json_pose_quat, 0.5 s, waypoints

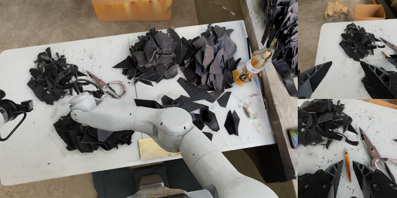R 449 218 21, 44 16 -88, 34 -94 0, 25. L 431 453 144, 49 -4 -87, -9 -100 0, 78. Camera 158 -10 987, 24 -4 -97, -16 -99 0
{"right": {"position": [0.449, 0.218, 0.021], "rotation": [0.043, -0.955, -0.170, -0.238], "gripper": 0.025}, "left": {"position": [0.431, 0.453, 0.144], "rotation": [0.010, 0.965, -0.044, 0.257], "gripper": 0.078}}

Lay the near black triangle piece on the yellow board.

{"right": {"position": [0.431, 0.187, 0.070], "rotation": [0.047, -0.955, -0.195, -0.219], "gripper": 0.066}, "left": {"gripper": 0.079}}
